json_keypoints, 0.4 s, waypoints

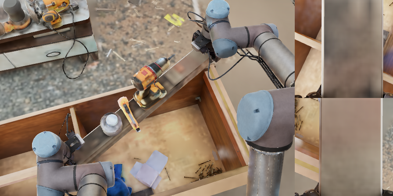R 726 -356 469, 2 -2 -100, 94 33 1, 78. L 490 312 448, 3 -2 -100, -94 -33 -2, 78. Camera 132 148 1641, 39 -16 -91, -37 -93 0
{"right": {"points": [723.6, -353.2, 589.1, 679.9, -372.1, 468.5, 772.3, -339.7, 469.7]}, "left": {"points": [487.2, 315.0, 567.7, 444.1, 296.3, 446.9, 536.5, 328.4, 448.7]}}

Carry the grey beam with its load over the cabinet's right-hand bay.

{"right": {"points": [715.1, -362.5, 594.5, 676.2, -378.3, 473.8, 760.5, -353.6, 475.4]}, "left": {"points": [510.6, 315.5, 572.0, 471.8, 299.6, 451.4, 555.7, 324.5, 452.8]}}
